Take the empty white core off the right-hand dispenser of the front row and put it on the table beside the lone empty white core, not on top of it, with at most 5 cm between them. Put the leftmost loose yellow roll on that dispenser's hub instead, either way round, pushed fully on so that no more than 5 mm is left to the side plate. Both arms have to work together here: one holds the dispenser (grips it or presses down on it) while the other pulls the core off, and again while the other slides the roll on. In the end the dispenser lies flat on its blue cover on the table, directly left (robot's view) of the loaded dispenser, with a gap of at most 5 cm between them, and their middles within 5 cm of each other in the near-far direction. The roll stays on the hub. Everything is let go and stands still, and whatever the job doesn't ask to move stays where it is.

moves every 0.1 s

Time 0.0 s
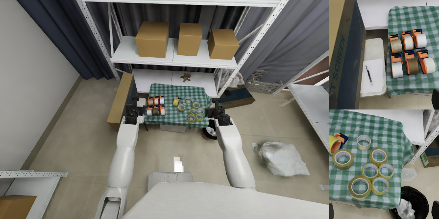C558 R587678364509562578599485501089e576645213 L446673368495559581599514495089e448646216 E500560

B505499501
R502500501 L499498501 B510498501
R502500501 L499497502 B515498501
L500498501 B518497500
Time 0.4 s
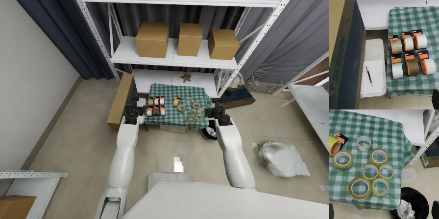C560 R587688358507562578599485503089e579655207 L446683361494559581599514497089e451655208 E500560

L500498501 B519497500
L500498501 B519496500
B520496500
B520496500
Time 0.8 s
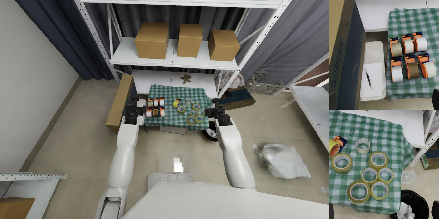C559 R589680363508562578599485502089e580647212 L448674366495559581599514496089e452647214 E500560

B520496500
B520496500
B520496500
B519496500
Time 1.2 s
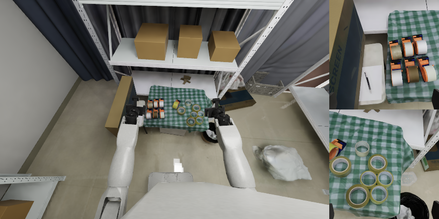C560 R588679359508562578599485502089e579647208 L447674362494559581599514496089e451647209 E500560

B519496500
B519496500
B520496500
B520496500
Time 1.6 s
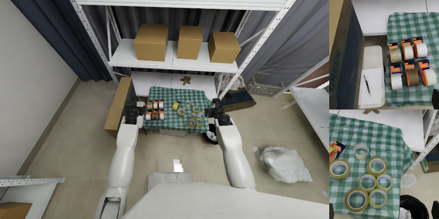C559 R591682363507562578599485503089e582649212 L449677365494559581599514497089e454650213 E500560

B520496500
B520497500
B520497500
B520497500
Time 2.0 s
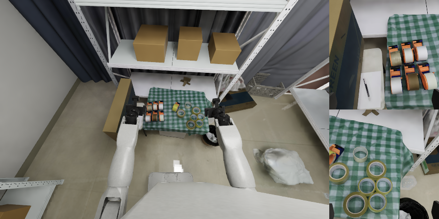C559 R589682362507562578599485502089e581649211 L448677364494559581599514497089e453650212 E500560

B520496500
B519496500
B519496500
B519496500
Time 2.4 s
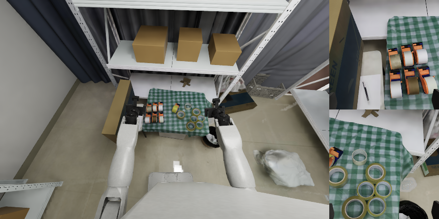C560 R590682362507562578599485504089e583649211 L449677362493559580599514498089e455650210 E500560

B520496500
B520496500
B520496500
B520496500
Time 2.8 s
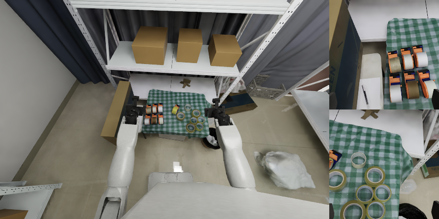C559 R585681363508562578599485502089e575648212 L443676367495559581599514496089e447649214 E500560

B520496500
B520496500
B520496500
B519496500
